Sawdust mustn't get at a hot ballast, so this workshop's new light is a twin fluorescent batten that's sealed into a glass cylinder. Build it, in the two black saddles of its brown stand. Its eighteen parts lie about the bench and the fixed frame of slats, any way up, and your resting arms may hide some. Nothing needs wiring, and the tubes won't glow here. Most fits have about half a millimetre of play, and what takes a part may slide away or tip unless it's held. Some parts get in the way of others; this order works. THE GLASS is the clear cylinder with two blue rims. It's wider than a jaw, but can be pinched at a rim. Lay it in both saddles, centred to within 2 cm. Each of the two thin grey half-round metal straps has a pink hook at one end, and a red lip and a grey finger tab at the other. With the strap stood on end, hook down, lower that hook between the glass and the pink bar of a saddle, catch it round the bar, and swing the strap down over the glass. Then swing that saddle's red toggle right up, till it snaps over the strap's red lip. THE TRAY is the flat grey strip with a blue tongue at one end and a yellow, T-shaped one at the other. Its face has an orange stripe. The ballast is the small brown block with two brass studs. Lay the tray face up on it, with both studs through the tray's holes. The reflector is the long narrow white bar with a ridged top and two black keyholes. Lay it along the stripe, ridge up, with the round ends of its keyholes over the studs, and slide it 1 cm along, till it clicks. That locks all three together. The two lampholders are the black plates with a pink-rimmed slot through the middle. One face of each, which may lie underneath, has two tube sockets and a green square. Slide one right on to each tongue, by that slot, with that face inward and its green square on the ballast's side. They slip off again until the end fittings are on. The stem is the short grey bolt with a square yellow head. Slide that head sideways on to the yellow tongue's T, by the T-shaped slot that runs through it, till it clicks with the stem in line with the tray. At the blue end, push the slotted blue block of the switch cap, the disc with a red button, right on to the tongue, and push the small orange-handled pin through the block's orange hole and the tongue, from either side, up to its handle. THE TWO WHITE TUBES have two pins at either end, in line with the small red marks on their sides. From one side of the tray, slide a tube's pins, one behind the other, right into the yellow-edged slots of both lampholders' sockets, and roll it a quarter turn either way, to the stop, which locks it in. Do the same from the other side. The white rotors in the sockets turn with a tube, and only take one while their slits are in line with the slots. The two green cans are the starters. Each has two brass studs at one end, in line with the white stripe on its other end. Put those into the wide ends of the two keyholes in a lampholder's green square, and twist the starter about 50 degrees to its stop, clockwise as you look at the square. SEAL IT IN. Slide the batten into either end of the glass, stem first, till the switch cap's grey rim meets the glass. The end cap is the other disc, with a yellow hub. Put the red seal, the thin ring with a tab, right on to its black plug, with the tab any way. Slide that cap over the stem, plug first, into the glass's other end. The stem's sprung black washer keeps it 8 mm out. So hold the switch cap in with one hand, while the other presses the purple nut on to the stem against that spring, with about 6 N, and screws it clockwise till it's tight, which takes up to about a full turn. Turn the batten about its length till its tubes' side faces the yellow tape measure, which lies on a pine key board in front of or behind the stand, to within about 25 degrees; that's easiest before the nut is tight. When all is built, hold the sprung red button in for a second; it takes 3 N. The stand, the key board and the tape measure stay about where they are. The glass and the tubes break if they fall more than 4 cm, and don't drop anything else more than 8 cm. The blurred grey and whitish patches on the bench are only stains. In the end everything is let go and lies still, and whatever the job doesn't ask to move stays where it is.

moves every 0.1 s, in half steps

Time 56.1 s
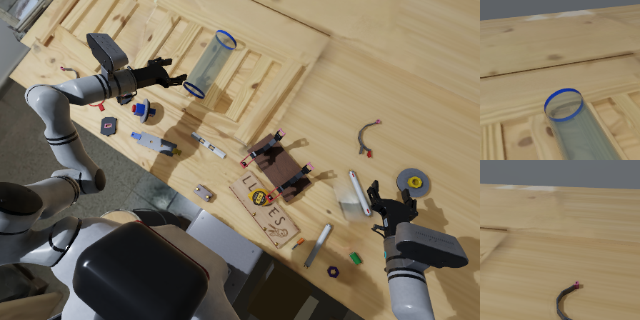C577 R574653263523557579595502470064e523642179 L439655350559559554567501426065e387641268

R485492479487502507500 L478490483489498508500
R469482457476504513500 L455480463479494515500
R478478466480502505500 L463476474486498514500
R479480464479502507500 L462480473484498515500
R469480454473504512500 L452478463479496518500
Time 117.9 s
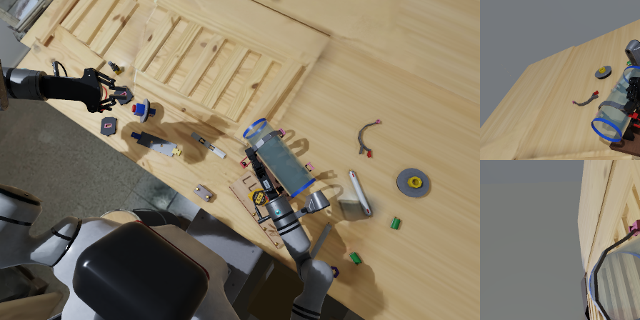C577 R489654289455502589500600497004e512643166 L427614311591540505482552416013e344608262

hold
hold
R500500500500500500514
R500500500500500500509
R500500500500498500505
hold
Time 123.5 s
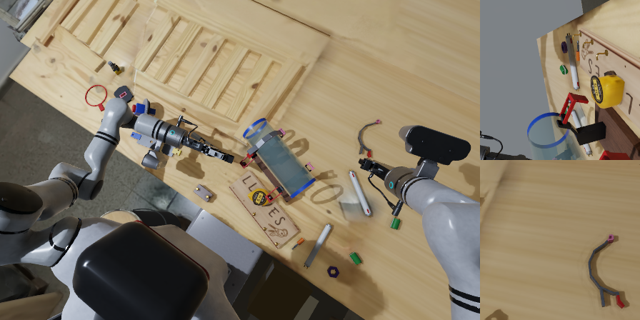C577 R567659280504591541595510469012e561586194 L478668285591520464490596527064e386642266

R513526518493494493500e493520538 L510512496506504494500
R510528518493494493500 L513512493504506496500
R508520514493496496500 L513508493504504496500
R506514514494498497500 L510506493506504497500
R504512513497498497500 L509508494
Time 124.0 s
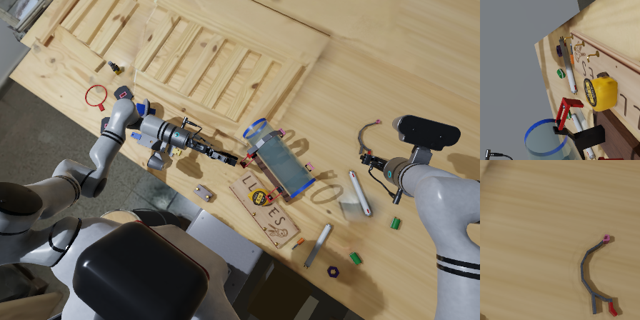C577 R570664283507593536596504472012e559589201 L480670284591519462494594532064e388642267

R503512509497496497500 L507508496501502499500
R504512507 L507506496503502497500e494496508
R503510509497498497500 L507506496e491494508
R504510510496498496500 L504506501501500499500
R503506509 L503504500
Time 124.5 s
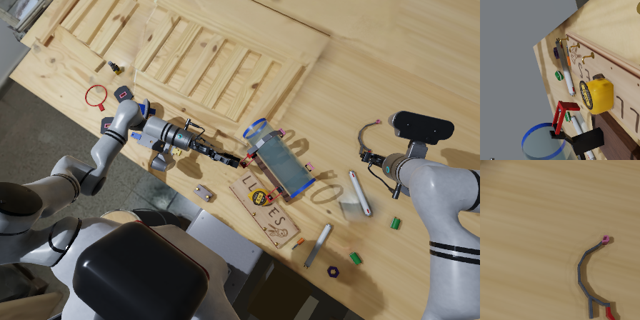C577 R571667285509594533596500473012e557590205 L481672283591518461496594534064e388642269

R499502504
hold
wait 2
R498528513
R501556524
R498546518
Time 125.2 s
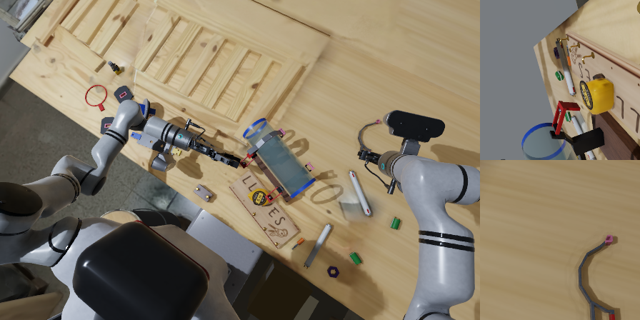C577 R572673287509594533596500473012e556594209 L482672283591518461496594534064e388642269

R497538520
R501542524501500501500
R498544518
R496534516
R498528513
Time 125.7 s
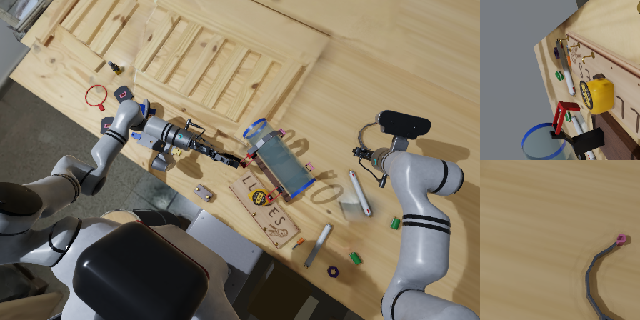C577 R572682291509594533596501473012e552598214 L482672283591518461496594534064e388642269

R500522511499502501500
R500518508
R497514508
R497512506
R499512507
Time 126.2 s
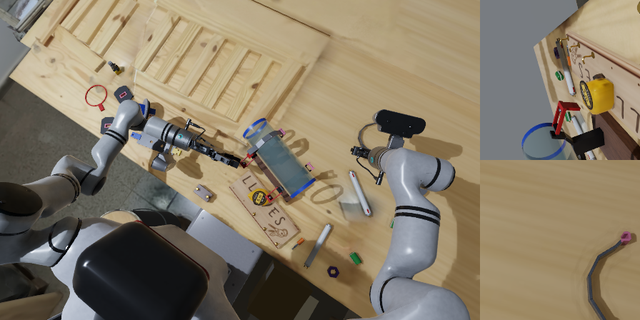C577 R573687293508594532596501472012e549601217 L482672283591518461496594534064e388642269

R499512507
R499512507
R499508504
R497502503500500500488
R500500503500500500488
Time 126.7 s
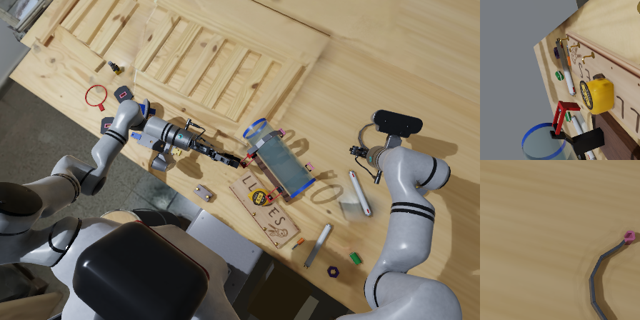C577 R573689294509594532596501472004e548602219 L482672283591518461496594534064e388642269

hold
hold
hold
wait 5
R499494501 L521504490503502500500
R499488501 L543508481
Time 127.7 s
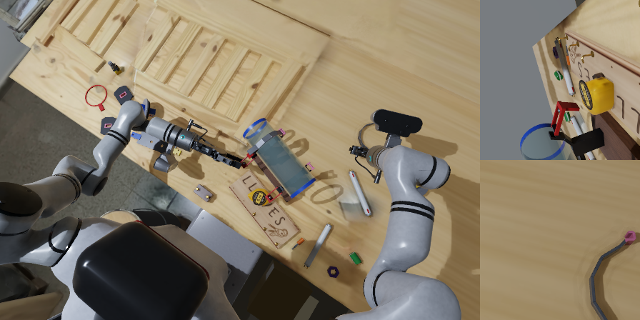C577 R572689294508594532596501473003e548601219 L484673282590518461496594535064e389642268

R500482500 L536494479497500500500
R506480500 L517482486492498500500
R506482500 L496476493479496501500
R503482500 L485472493467496504500e477496500
R503480500 L484470498466496505500e473494504
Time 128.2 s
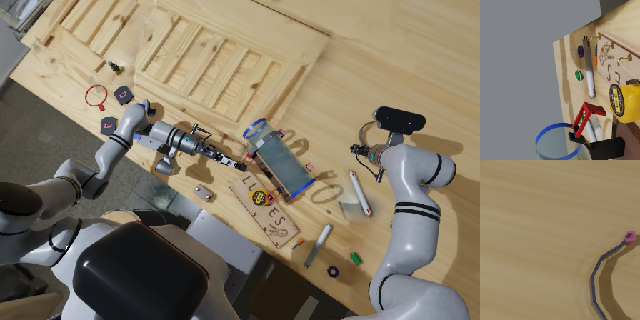C577 R572685294508594532596501473003e549600219 L486667278591512460493599516064e388642267

R506480500 L489474506467494510500
R506486500 L493476507469496514500
R504494501 L494476506469498514500
R503498500 L499480507472498517500
R503498500 L503482506473500521500
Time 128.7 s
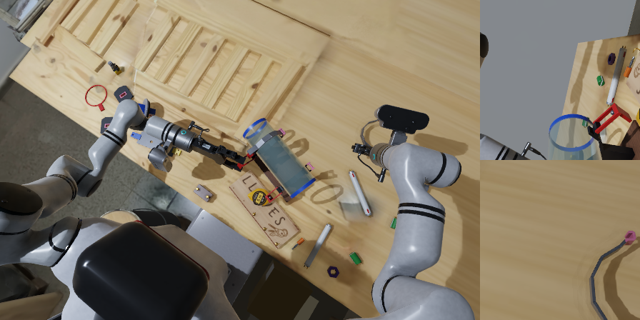C577 R572683294508594532596501473003e549599218 L485662280591512460481597487064e385641268

L504484507477500525500
R503498500 L504488507484500527500
R503498500 L503496506493502515500
R503498500 L503498506491502517500
R503498500 L506498506481500527500
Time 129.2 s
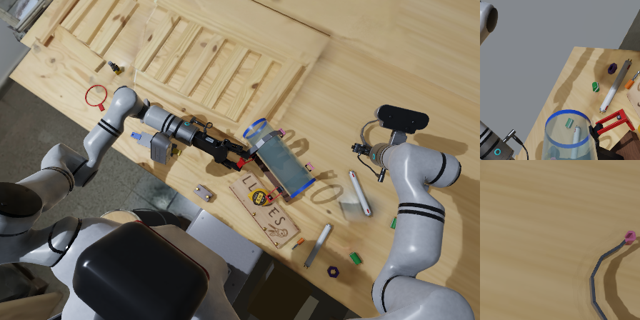C577 R572683294508594532596501473003e549599218 L487659281587524456460586468064e384637275

L507496507481502530500
L507498507483502531500
L503498506491502517500
hold
hold
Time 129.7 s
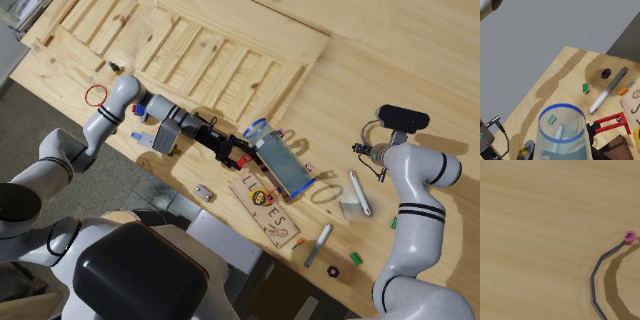C577 R573683294508594532596501473003e549598218 L488659282582533452447574460064e386633282

hold
hold
L499500501503500500490
L500500503503500500490
L500498503501498501485
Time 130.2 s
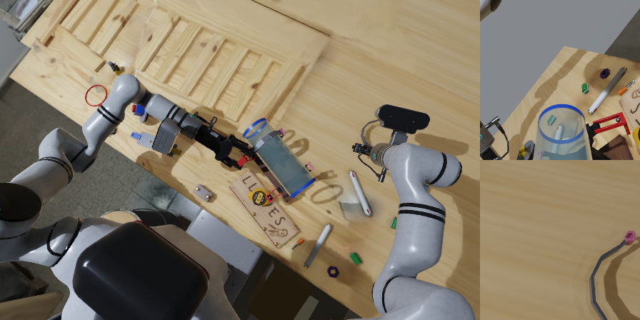C577 R573683294508594532596501473003e549598218 L488658282582533452447575460054e386633282

L501498504500498500490
L500502503500500500494
L499504501
L499504501
L499504501
L499504501
L499504501
L500504500
L500504500
L500504500
L500504500
L500504500
L499504501
L501502501501500501493
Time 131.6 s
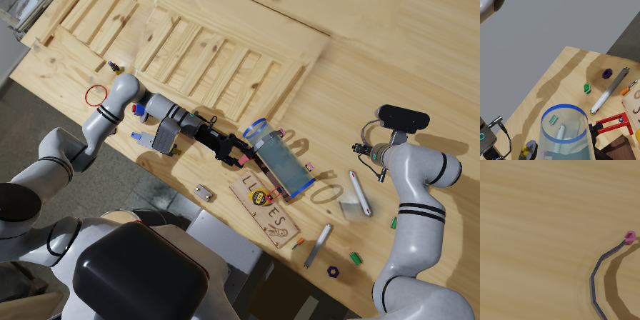C577 R573683294508594532596501473003e549598218 L488658282582532452447575460047e386633283

L503500503501500501493
L503500503501500501489
L500500503501500501492
L500500503501500501490
L500500503501500501492
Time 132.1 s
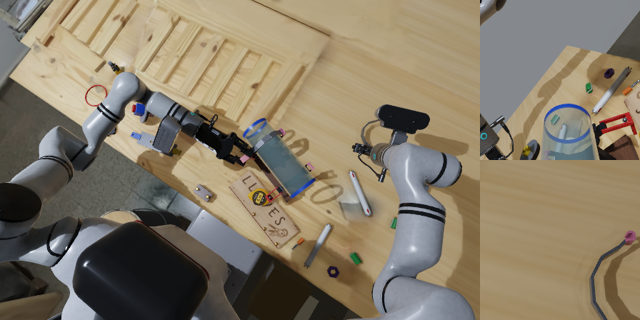C577 R573683294508594532596501473003e549598218 L489657283582533453447575460035e386633283

L503500503501500501488
L501500501500500500491
L499502501500500500494
L497504500
L497504500
L497504500
L497504500501500501507
L497504500
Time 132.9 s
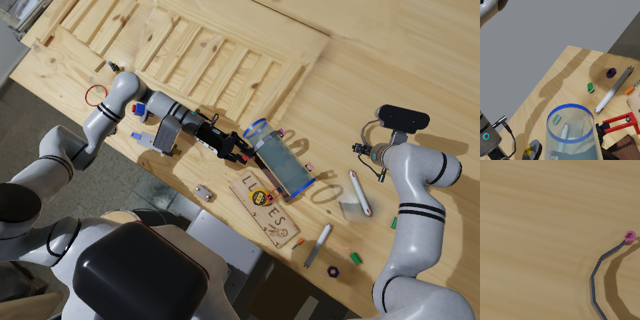C577 R573683294508594532596501473003e549598218 L490656283582533453447575460028e386633284

L497504500
L497504500
L497504500
L497504500
L497504500500500500514
L497504500500500500513
L499502501499500501509
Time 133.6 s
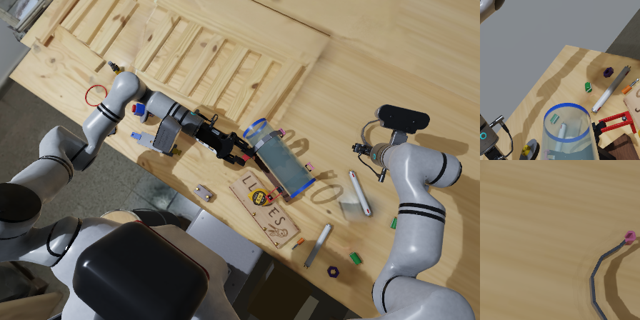C577 R573683294508594532596501473003e549598218 L489657283582533453447575460039e386633284

hold
L501496501
L501496501
L501496501
L501496501
L501496501
L501496501
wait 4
R492488497507512510497 L494496503
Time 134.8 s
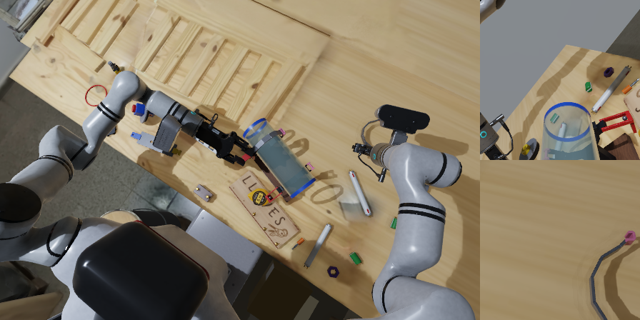C577 R573683294508594532596501473003e549598218 L489657283582533453446574460040e386632284

R483476494513524518497 L487494507
R486472489513526521497 L483494511
R486472489510526521497 L480494511
R483472489510528524497 L480494511
R482474490510526524497 L482494510
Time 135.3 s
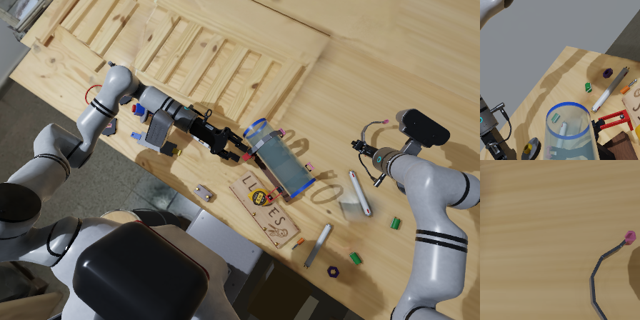C577 R567675293498590543583526450003e555598207 L485655286582533453447575460040e384631285

R485474487508526523497 L482494510
R482474487510526524497 L480494511
R483474489508526526497 L487498507
R483474489507526527497 L496502501
R480472491507524527497
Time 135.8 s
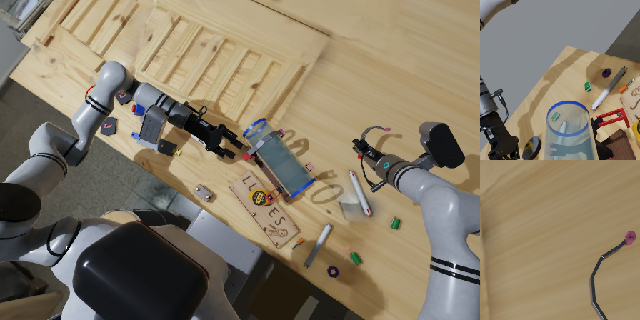C577 R561667291488585552559548435003e558599198 L483654288582533453447575460040e383630285

R480474489505524526497
R480474489504524527497
R482474490505522528497
R482474490504522530497e499516473
R482474490504524530497
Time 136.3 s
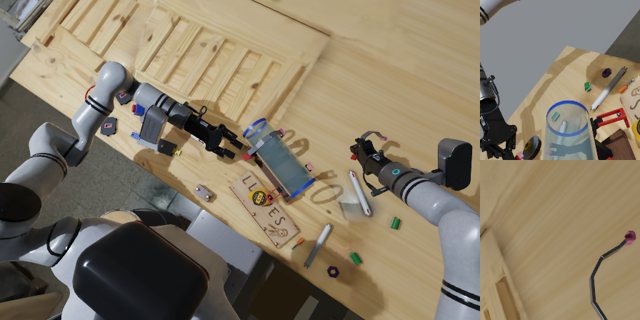C577 R556659290479578559529563428003e559600191 L482654287582533453447575460040e383630285

R477476491503522531497
R477476488503520531497
R480472491501520530497
R480474491500520531497
R480472491501520533497
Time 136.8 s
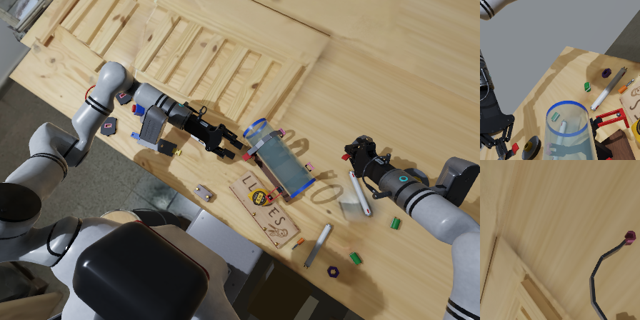C577 R551651288470569565495567426003e559602185 L482654287582533453447575460040e383630285

R479474490501518533497
R479474490498518533497
R479472490498518533497
R480472491498516533497
R480472491498516533497
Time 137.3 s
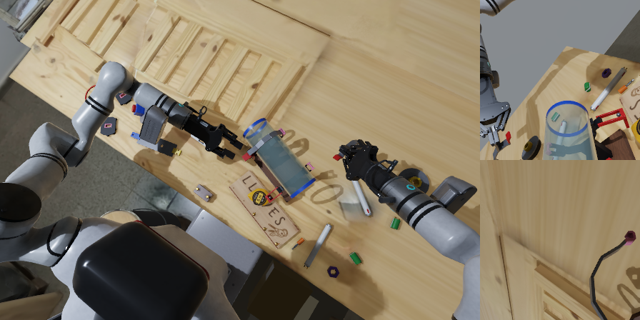C577 R545643286462560571463560429003e558604180 L482654287582533453447575460040e383630285

R480472491497516534497
R480472491497514534497
R480472491497514534497e493516487
R479472490495514535497e492518489
R476474490495512535497
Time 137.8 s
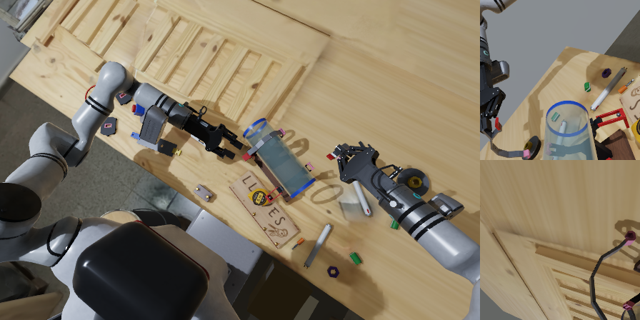C577 R540635284455549575437541434003e557607176 L482654287582533453447575460040e383630285

R476472493495510535497
R476472493494510537497
R479474493495510535497
R487484496498504521497
R490488496497504520497
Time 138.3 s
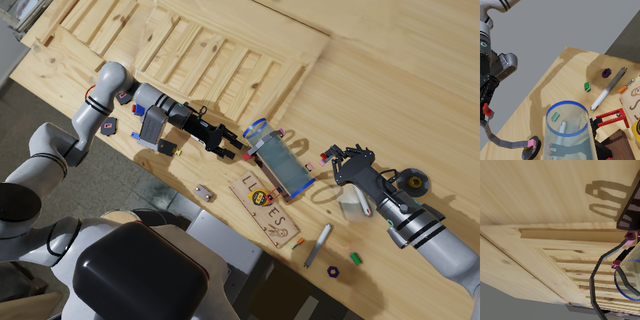C577 R535629283448539576423519439003e556609173 L482654287582533453447575460040e383630285

R487484496494506523497
R486488494497504520497
R492500497500502511497
R496510499
R497514500
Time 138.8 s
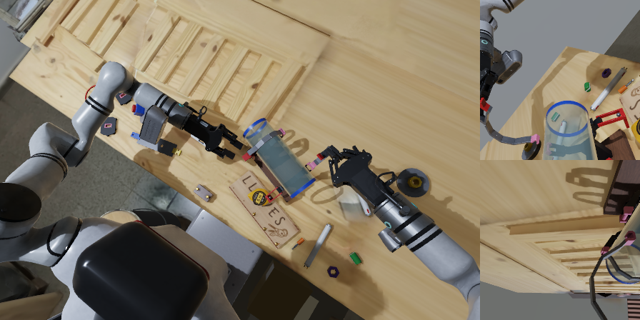C577 R533628282446534577420510440003e555610172 L482654287582533453447575460040e383630285

R499516499499500504497
R499516499
R497510500
R497504500
hold
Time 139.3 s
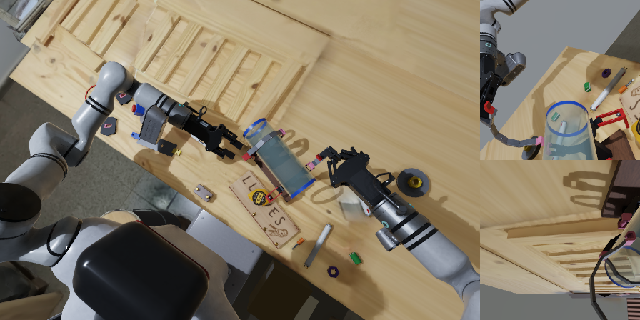C577 R533630282446534577420508440003e554612172 L482654287582533453447575460040e383630285

hold
R499508499
R499514499501500504497
R499516499
R497512500
R497504500
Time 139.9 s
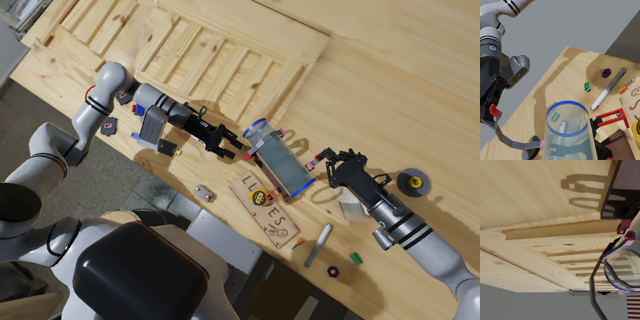C577 R533633282445532577420507440003e553613172 L482654287582533453447575460040e383630285

hold
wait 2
R499506499500498503497
R499508499
R500508500
R499506501
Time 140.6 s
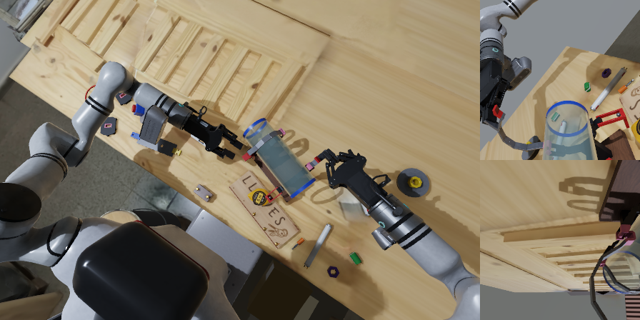C577 R533634281444532577420506440003e553614173 L482654287582533453447575460040e383630285

R497508500
R497508500
R500506500
R501504501
R503502503
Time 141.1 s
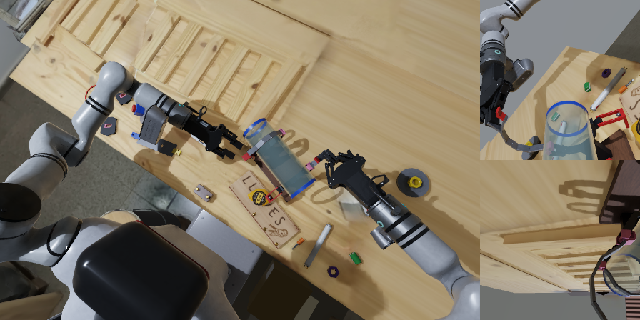C577 R533635282444532577420506440003e553615173 L482654287582533453447575460040e383630285

R503502503
R503500503
R504500504
hold
hold
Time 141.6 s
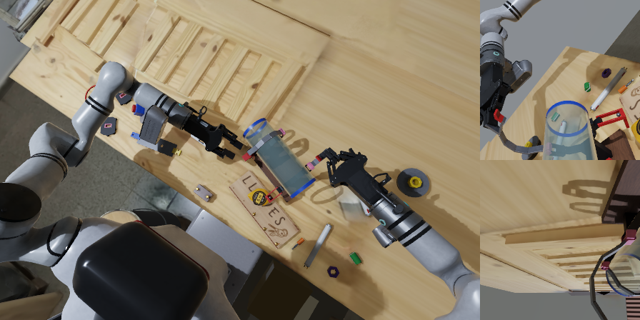C577 R534635282444532577420506440003e553615174 L482654287582533453447575460040e383630285

hold
hold
R489500491507498487497
R479498484516500476497
R476500481520502472497
R476502479521502473497
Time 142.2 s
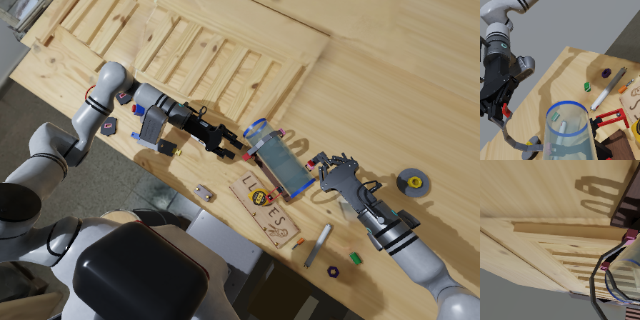C577 R529635279449531580424527441003e549618167 L482654287582533453447575460040e383630285

R476504479521502473497
R475506477520502472497
R475508477521502470497
R476510479523502472497
R479512481521502473497
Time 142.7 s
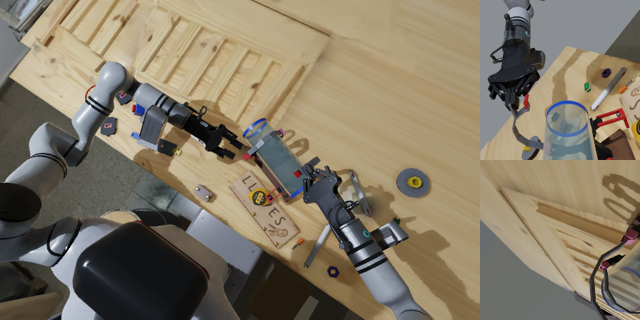C577 R522637274457527586436558450003e537625155 L482654287582533453447575460040e383630285

R479514481521502473497
R479516481521502473497
R479518481521502473497
R480520483521504473497
R482522484521504473497
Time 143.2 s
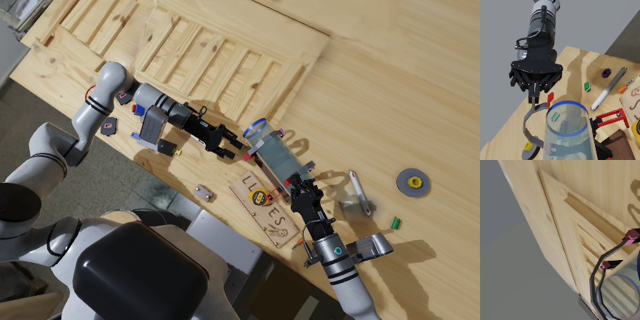C577 R515641269463520591457583465003e519633149 L482654287582533453447575460040e383630285

R483524486521502473497
R486524486521502476497
R489522489520504480497
R492520491517504483497
R493516493513502485497
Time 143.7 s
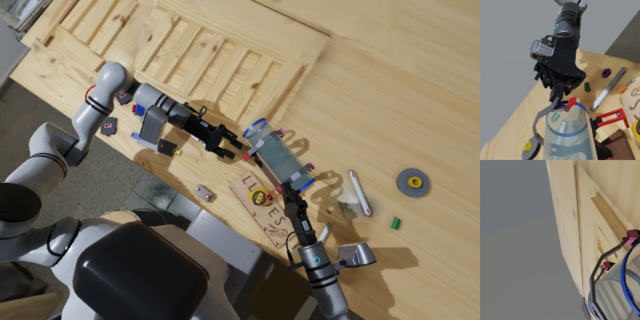C577 R511647266467511594477596481003e503637149 L482654287582533453447575460040e383630285

R497508497506502494497
R500508497504502496497
R499510496507500490497
R499512496509500492497
R497512497509502492497e494496494
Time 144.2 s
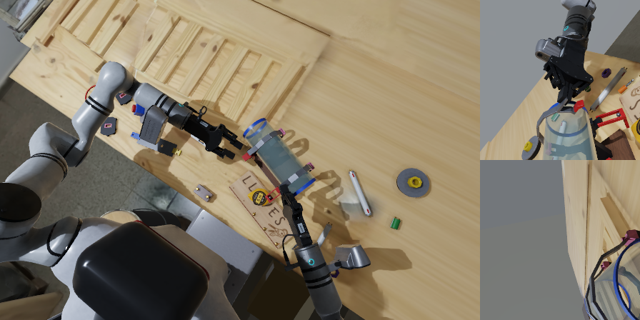C577 R510650265468507594486598488003e499638151 L482654287582533453447575460040e383630285

R497510497509502492497e497494491
R501508496504502493497
R503504497
hold
hold
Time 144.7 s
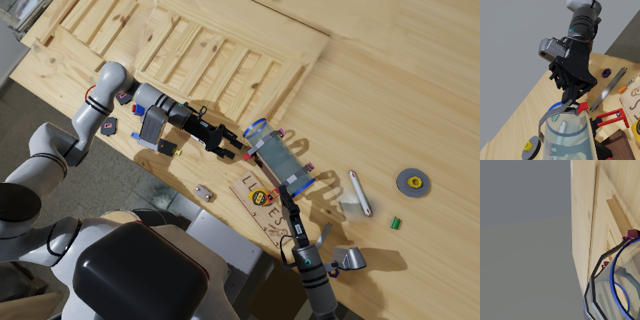C577 R510651265469505595490599491003e499638150 L482654287582533453447575460040e383630285

hold
R501506499504500496497
R500510497506500492497
R500508497506502494497
R499508499506502494497
R499510499506500492497e509496494
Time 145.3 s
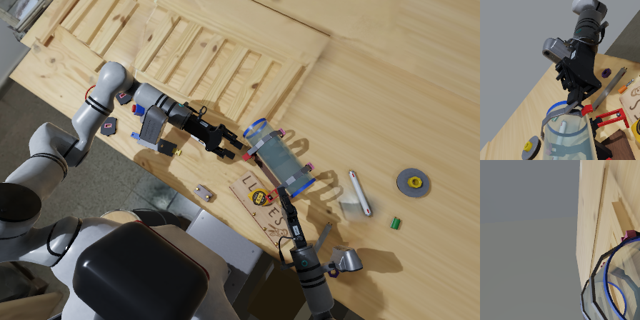C577 R509653264469503595497600496003e497639151 L482654287582533453447575460040e383630285

R500508497504500493497e514494489
R501502499
R501500499
hold
hold
R500500500500500500514
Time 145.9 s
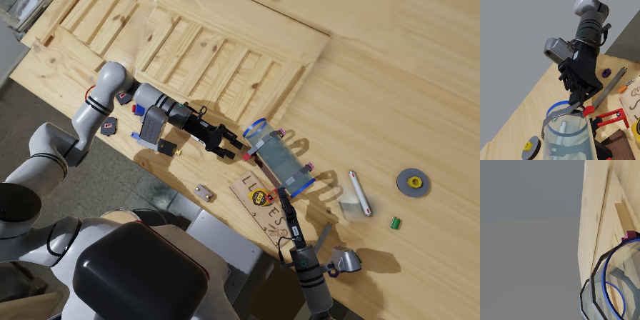C577 R509654264469502595499600498003e498638150 L482654287582533453447575460040e383630285

R500500500500500500509
R500500500500500500505
hold
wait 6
R507500476
R516500451
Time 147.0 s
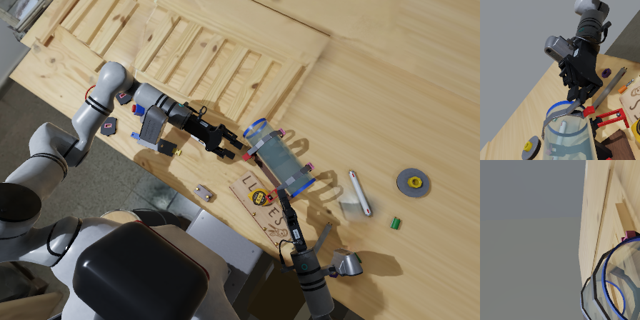C577 R510654261469502595499600498012e498637148 L482654287582533453447575460040e383630285

R509506438502496487540
R495508435503492475540
R488510442502490470540
R488514448502490467521
R486516457505488465509
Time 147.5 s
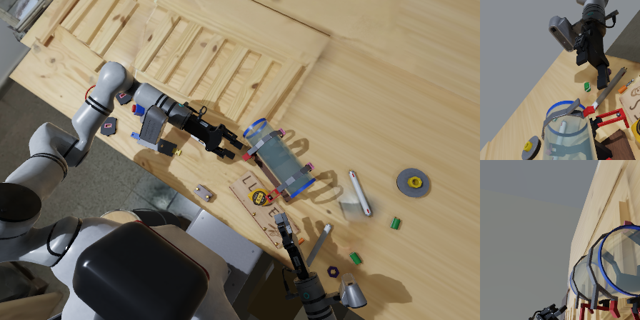C577 R509656246463507593525597502062e498632142 L482654287582533453447575460040e383630285

R486518466505488465500
R486520474503488466500
R487522479505486468500
R487522484506486466500
R489522491506486466500
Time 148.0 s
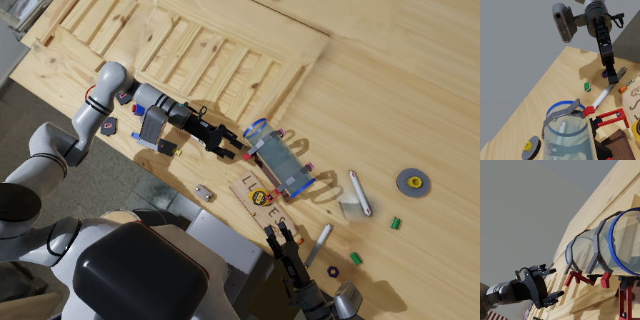C577 R506661240457515589551585511063e499631141 L482654287582533453447575460040e383630285

R489520494507484468500
R489520497509484466500
R491520503507484468500
R491518508509482469500
R493516515510482468500
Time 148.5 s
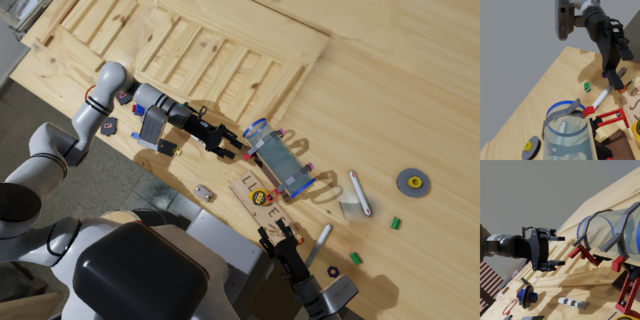C577 R503667241449523583574562528063e503633144 L482654287582533453447575460040e383630285

R496518521510482468500
R497516534512482469500
R497512542510482470500
R497510548510482473500
R497508554512484477500
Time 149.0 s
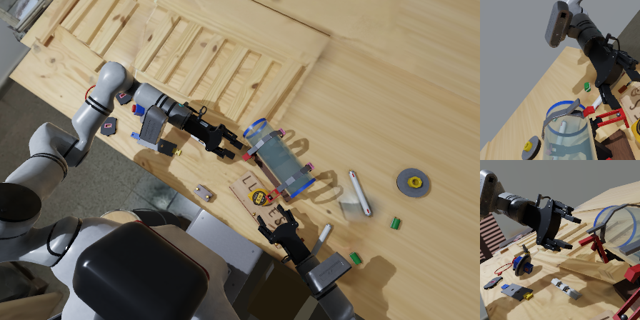C577 R502671250444530577582537545063e510637150 L482654287582533453447575460040e383630285

R490510547507490487500
R480510537501496496500
R476506527
R474502520
R482496510497504514500
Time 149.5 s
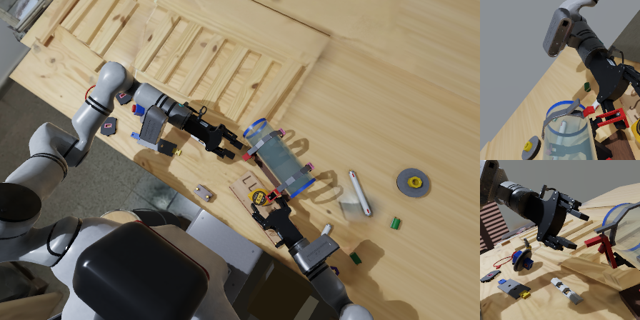C577 R498673257443531576581534547063e511639155 L482654287582533453447575460040e383630285

R491490503490508527500
R494488500487510532500
R494488500487510535500
R497490500486508534500
R496492499486506534500
